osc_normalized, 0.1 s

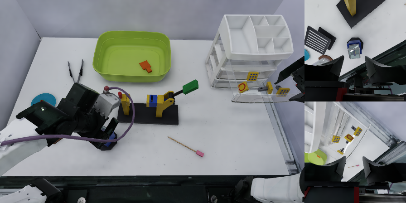R 295 -427 253, 36 -23 -90, -82 -55 -18, 60. L 208 173 109, 33 -25 -91, -62 -78 -1, 76. Camera -3 6 704, 49 -3 -87, -1 -100 3

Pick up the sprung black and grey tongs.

[0.009, 0.004, 0.009, -0.025, -0.001, 0.103, -0.33, 0.002, 0.000, 0.006, -0.002, 0.001, -0.048, -0.67]
